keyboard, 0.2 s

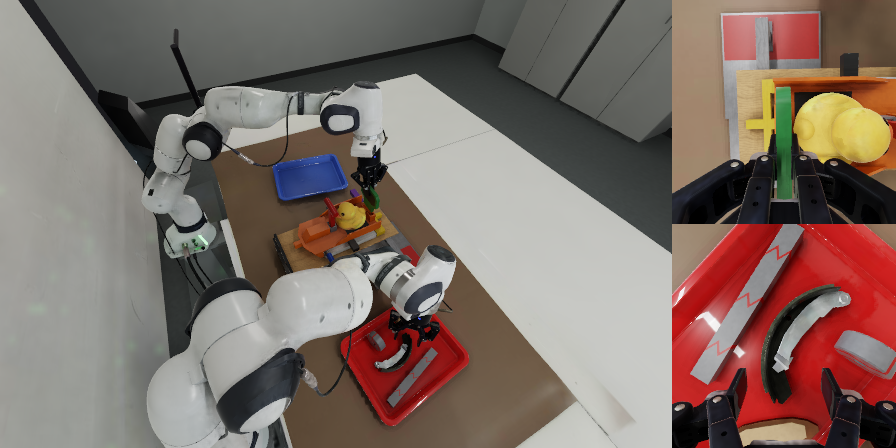R 217 882 235, -10 94 -33, -96 0 29, 66. L 119 691 678, 11 97 -21, -90 1 -43, 13. Camera 951, 0 79 61, 100 0 0

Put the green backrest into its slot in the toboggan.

L> x13
